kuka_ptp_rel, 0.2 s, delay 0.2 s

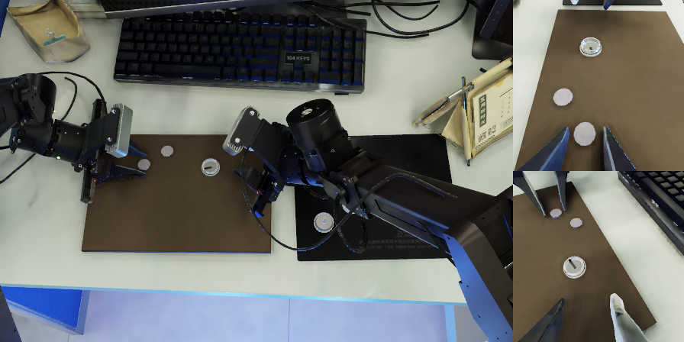R joints 34 117 67 8 -23 -22, 380 40 51, 32 71 -62, 91 -41 0, 42. L joints 7 128 83 -54 52 100, 384 218 23, 0 -80 -60, -100 -1 2, 32. Camera 23 -9 861, 38 4 -92, 3 -100 -3

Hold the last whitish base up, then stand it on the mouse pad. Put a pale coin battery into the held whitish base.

R: PTP_REL {A1 0.47, A2 1.54, A3 2.34, A4 -1.29, A5 -0.50, A6 -0.67}
R: GRIP(42.2)
L: GRIP(32.4)
